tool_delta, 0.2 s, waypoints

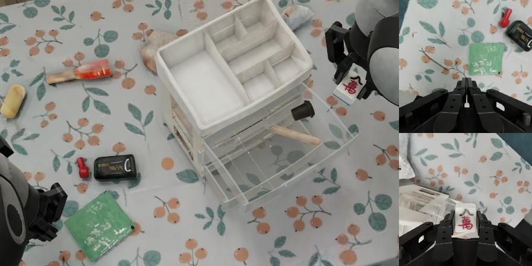R 232 651 374, 0 100 0, 76 0 -65, 30. L -228 732 167, 12 99 -3, 77 -7 63, 1. Camera 876, 0 91 41, 100 0 0

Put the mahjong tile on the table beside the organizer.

R522504504500500519470 L500500500500500500499
